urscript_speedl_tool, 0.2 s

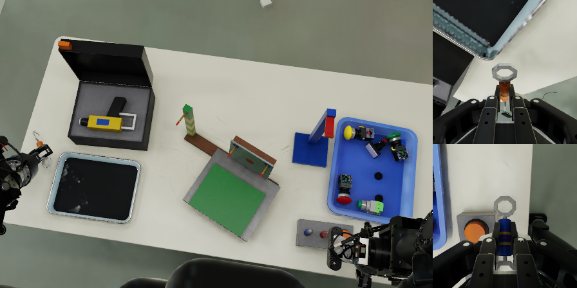R 349 1058 48, 13 99 2, -15 4 -99, 16. L -480 1090 335, -3 80 60, -87 28 -42, 16. Camera 1154, 0 95 31, 100 0 0

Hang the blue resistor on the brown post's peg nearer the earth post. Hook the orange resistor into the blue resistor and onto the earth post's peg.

speedl(in_tool([-0.243, -0.005, -0.095, -0.10, -0.98, 0.64]), a=5) # right
rq_move(255) # right
speedl(in_tool([0.082, -0.130, -0.101, 0.44, 0.24, -1.52]), a=5) # left
rq_move(255) # left
